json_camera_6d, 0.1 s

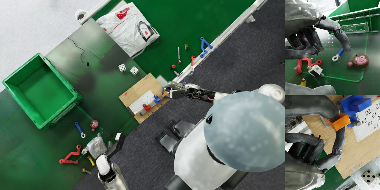R 134 3 1195, -69 61 39, -62 -78 10, 11, tips 89 107 103, 39 131 130, 15 103 70, -4 109 76, -20 105 68. L -206 248 1063, 1 -6 100, 67 75 3, 57, tips 98 -96 97, 41 -162 135, 15 -101 70, -3 -112 70, -17 -107 70. Camera 1236, -1 -18 -98
{"right": {"position": [0.134, 0.003, 1.195], "rotation": [-0.359, 0.176, -0.917, -0.624, -0.776, 0.095], "gripper": 0.011, "thumb": [0.089, 0.107, 0.103], "index": [0.039, 0.131, 0.130], "middle": [0.015, 0.103, 0.070], "ring": [-0.004, 0.109, 0.076], "little": [-0.020, 0.105, 0.068]}, "left": {"position": [-0.206, 0.248, 1.063], "rotation": [0.746, -0.664, -0.049, 0.666, 0.746, 0.034], "gripper": 0.057, "thumb": [0.098, -0.096, 0.097], "index": [0.041, -0.162, 0.135], "middle": [0.015, -0.101, 0.070], "ring": [-0.003, -0.112, 0.070], "little": [-0.017, -0.107, 0.070]}}

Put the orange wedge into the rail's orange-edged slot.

{"right": {"position": [0.134, 0.003, 1.197], "rotation": [-0.357, 0.177, -0.917, -0.624, -0.776, 0.093], "gripper": 0.000, "thumb": [0.089, 0.106, 0.103], "index": [0.039, 0.131, 0.130], "middle": [0.015, 0.103, 0.070], "ring": [-0.004, 0.109, 0.076], "little": [-0.020, 0.105, 0.068]}, "left": {"position": [-0.206, 0.248, 1.063], "rotation": [0.746, -0.664, -0.049, 0.665, 0.746, 0.035], "gripper": 0.060, "thumb": [0.098, -0.097, 0.097], "index": [0.041, -0.161, 0.135], "middle": [0.015, -0.101, 0.070], "ring": [-0.003, -0.112, 0.070], "little": [-0.017, -0.107, 0.070]}}
